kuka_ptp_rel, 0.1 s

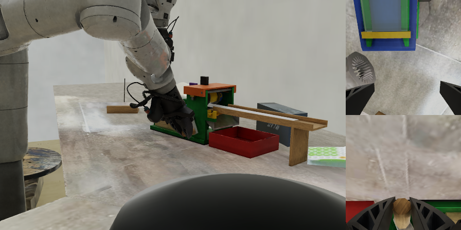R joints 12 -40 -29 -114 -49 -24 47, 473 -116 42, 48 15 -87, -30 95 0, 18. L joints -52 -91 74 -76 -85 35 -68, 464 153 187, -5 15 -99, -95 -30 0, 88. Camera 49 -1060 294, 37 91 -19, 93 -37 0

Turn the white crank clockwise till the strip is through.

R: PTP_REL {A1 -0.31, A2 -0.78, A3 0.15, A4 -0.22, A5 0.37, A6 0.82, A7 0.66}
R: GRIP(6.9)
L: GRIP(89.8)
